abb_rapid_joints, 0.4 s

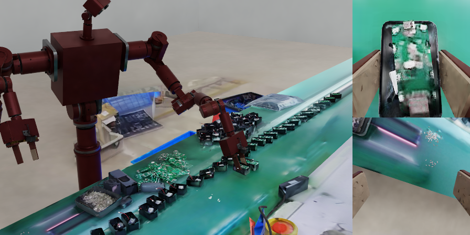R joints 152 -59 -87 -115 41 130 -23, 488 -413 228, 46 3 -89, 57 -78 27, 74. L joints 18 84 -54 -48 -17 74 -39, 727 427 57, 42 11 -90, 27 -96 1, 42. Base. Head 44 51. Camera 1853 -700 854, -77 53 -34, 57 82 0
T_ROB_R: MoveAbsJ [152.3,-58.7,-87.1,-115.4,41.3,129.6,-23.2], vmax, fine, tool0;
T_ROB_R: g_MoveTo 74.0;
T_ROB_L: MoveAbsJ [17.6,84.0,-54.5,-47.8,-16.6,74.4,-38.6], vmax, fine, tool0;
T_ROB_L: g_MoveTo 42.2;
Set_base [0.0,0.0,0.0];
Set_head [44.4,51.4];

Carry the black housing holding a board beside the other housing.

T_ROB_L: MoveAbsJ [18.4,84.5,-54.1,-45.3,-16.2,71.4,-38.7], vmax, fine, tool0;
T_ROB_L: g_MoveTo 33.8;
Set_head [44.2,51.4];
